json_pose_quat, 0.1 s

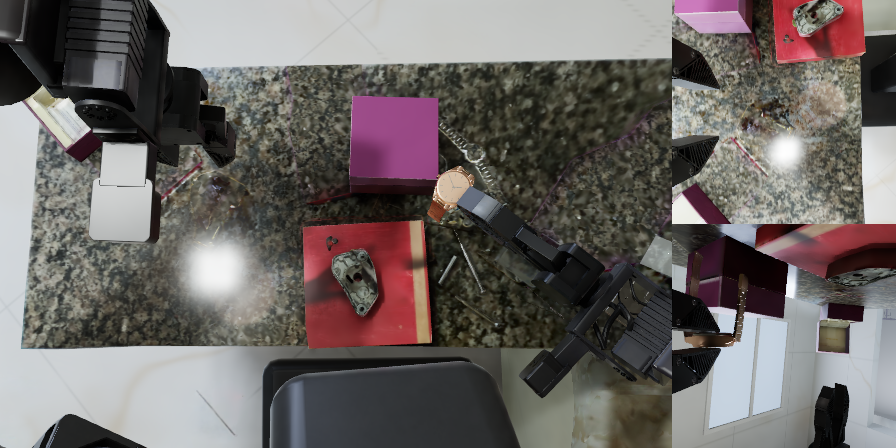R 321 -117 122, 64 77 0, -7 6 100, 15. L 356 186 216, 0 0 -100, 3 100 0, 43. Camera 152 8 886, 19 4 -98, 0 -100 -4
{"right": {"position": [0.321, -0.117, 0.122], "rotation": [0.272, 0.211, 0.674, 0.654], "gripper": 0.015}, "left": {"position": [0.356, 0.186, 0.216], "rotation": [0.000, -0.016, -1.000, 0.001], "gripper": 0.043}}

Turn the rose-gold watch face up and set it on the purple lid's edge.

{"right": {"position": [0.322, -0.117, 0.112], "rotation": [0.266, 0.263, 0.657, 0.655], "gripper": 0.000}, "left": {"rotation": [0.000, -0.017, -1.000, 0.001], "gripper": 0.044}}
